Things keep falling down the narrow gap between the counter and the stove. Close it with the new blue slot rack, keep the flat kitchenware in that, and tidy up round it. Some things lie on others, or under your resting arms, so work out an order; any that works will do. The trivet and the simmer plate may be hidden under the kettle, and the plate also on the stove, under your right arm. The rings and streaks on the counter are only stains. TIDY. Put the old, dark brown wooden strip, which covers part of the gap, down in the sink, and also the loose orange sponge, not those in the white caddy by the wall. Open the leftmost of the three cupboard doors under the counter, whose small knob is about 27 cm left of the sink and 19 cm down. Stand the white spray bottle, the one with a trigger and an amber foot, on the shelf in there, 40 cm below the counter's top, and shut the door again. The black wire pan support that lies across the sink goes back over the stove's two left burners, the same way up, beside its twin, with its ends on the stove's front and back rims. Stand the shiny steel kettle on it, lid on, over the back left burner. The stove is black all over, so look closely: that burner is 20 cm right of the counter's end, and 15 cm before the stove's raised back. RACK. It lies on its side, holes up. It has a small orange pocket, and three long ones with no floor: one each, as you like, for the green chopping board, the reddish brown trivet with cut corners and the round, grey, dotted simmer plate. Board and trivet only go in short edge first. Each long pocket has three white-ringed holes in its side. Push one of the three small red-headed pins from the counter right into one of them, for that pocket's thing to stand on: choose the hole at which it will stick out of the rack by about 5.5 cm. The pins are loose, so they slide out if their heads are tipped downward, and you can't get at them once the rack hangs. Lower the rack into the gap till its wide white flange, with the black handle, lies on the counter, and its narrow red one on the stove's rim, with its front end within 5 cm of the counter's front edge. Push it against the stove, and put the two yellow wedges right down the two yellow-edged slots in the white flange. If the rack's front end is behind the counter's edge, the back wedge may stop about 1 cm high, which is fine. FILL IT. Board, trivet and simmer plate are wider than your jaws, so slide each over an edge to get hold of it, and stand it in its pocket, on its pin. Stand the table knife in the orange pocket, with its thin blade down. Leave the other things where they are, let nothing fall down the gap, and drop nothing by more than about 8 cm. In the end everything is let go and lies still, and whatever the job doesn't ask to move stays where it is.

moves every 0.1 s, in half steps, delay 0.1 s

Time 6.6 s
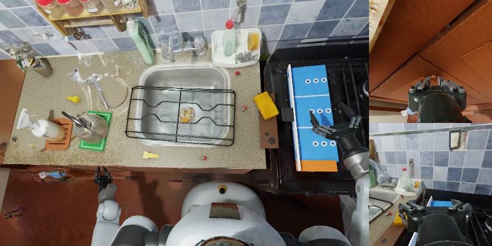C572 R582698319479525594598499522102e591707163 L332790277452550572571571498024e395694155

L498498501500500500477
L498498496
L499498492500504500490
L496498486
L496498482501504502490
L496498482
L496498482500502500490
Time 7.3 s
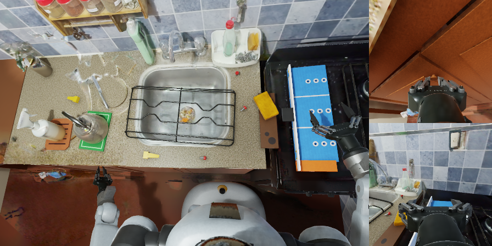C572 R582698319479525594598499522102e591707163 L332790275454550574570571496024e395692154

L496498482500504500490
L496498480
L496498482500502500490
L496498482500504500490
L494498472500508500490
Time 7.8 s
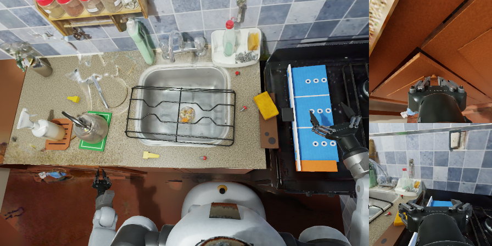C572 R582698319479525594598499522102e591707163 L332790271457550575570571494024e394689153

L493498459501512502490
L488498448501514502490
L486498449498514501490
L486500454498512501490
L490498472
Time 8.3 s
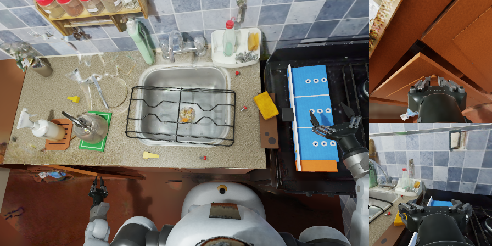C572 R582698319479525594598499522102e591707163 L331790260466550580569571485024e392683150

L490498476500504500490
L489498474500504500490
L488498473501504502490
L490498476501504502490
L489500479
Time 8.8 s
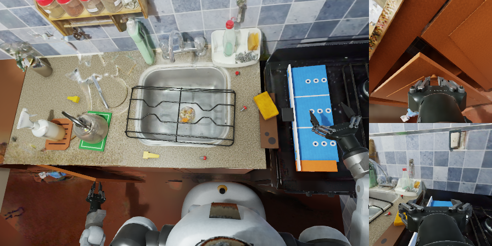C572 R582698319479525594598499522102e591707163 L330790255470549582568571482024e391680150

L489500481498502501490
L489498481498504501490
L489498479
L491500484
L492500491500500500514
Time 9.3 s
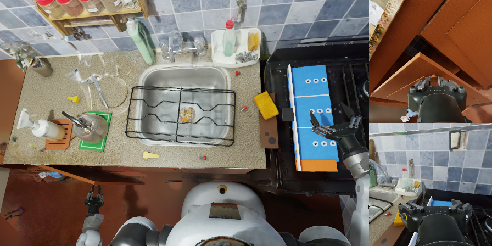C572 R582698319479525594598499522102e591707163 L329790253472550582568571480024e390679150

L492498492500500500513
L493500494500498500512
L500502496
L501502497
L501502497
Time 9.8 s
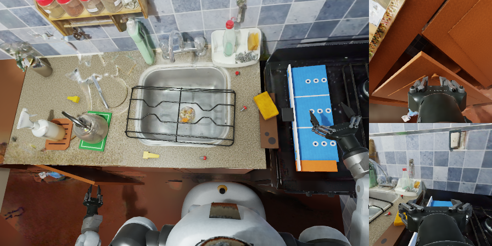C572 R582698319479525594598499522102e591707163 L328789252472549582567571480036e391679149

L503502497
L503502497
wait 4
L516490486493494503500
L534480472486488504500
L552476490485482505500
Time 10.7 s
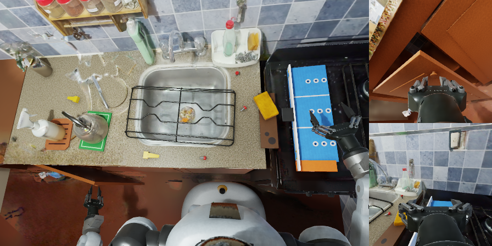C572 R582698319479525594598499522102e591707163 L330789247467554577568571479036e393677147

L556480513481476506500
L563480529481478506500
L562480527481478506500
L556484548486484504487
L552486573494490501487
